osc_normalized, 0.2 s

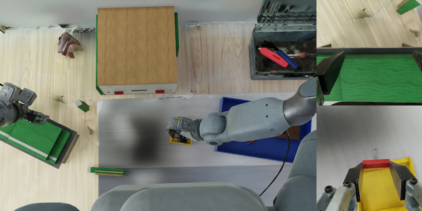R 258 -32 63, 9 40 -91, 96 -29 -4, 36. L 326 450 229, 18 -10 -98, -46 -89 0, 89. Camera 133 31 1330, 18 -1 -98, -3 -100 0

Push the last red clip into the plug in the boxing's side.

[0.137, -0.066, 0.007, 0.029, -0.020, 0.025, 1.00, 0.000, 0.000, 0.000, 0.000, 0.000, 0.000, -0.79]
